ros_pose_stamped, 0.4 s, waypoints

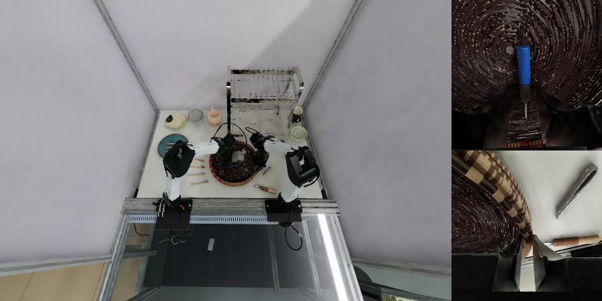R 213 -176 47, -3 -3 -100, -44 -89 4, 14. L 262 13 22, -5 -37 -93, -100 8 2, 34. Camera -190 -4 979, 50 2 -87, 1 -100 -2
right_pose: {position: {x: 0.2129, y: -0.1764, z: 0.0467}, orientation: {x: 0.973, y: -0.228, z: -0.013, w: 0.020}}
right_gripper: {position: 0.0140}
left_pose: {position: {x: 0.2623, y: 0.0131, z: 0.0217}, orientation: {x: 0.667, y: -0.720, z: 0.122, w: 0.148}}
left_gripper: {position: 0.0338}

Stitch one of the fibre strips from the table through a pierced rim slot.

right_pose: {position: {x: 0.2119, y: -0.1766, z: 0.0437}, orientation: {x: 0.973, y: -0.230, z: -0.014, w: 0.022}}
right_gripper: {position: 0.0000}
left_pose: {position: {x: 0.2692, y: 0.0246, z: 0.0692}, orientation: {x: 0.654, y: -0.734, z: 0.111, w: 0.142}}
left_gripper: {position: 0.0340}
